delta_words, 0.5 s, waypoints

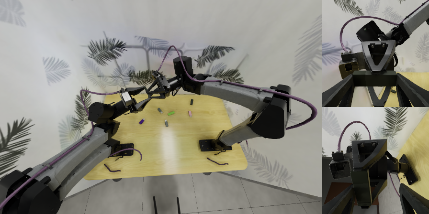R -41 340 255, -91 17 -39, 6 96 28, 59. L -58 326 246, 86 -28 42, 49 26 -83, 54. Camera 645, 2 88 48, 100 -3 0

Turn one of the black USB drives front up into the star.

R left 2 up 13 near 3 tipaway 2 tipleft 1 close 1 L up 2 near 1 tipaway 1 close 7
